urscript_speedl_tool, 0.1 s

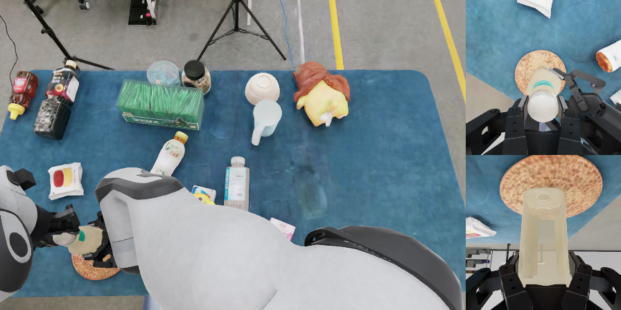R -337 737 72, -86 51 -8, 9 0 -100, 59. L -348 626 73, 0 100 -1, 85 1 53, 36. Camera 846, 0 93 37, 100 -1 0

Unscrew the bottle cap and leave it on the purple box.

speedl(in_tool([0.004, 0.003, 0.000, 0.00, 0.00, 0.00]), a=5) # right
rq_move(198) # right
speedl(in_tool([0.000, -0.003, -0.034, -0.01, 0.00, -0.64]), a=5) # left
rq_move(254) # left
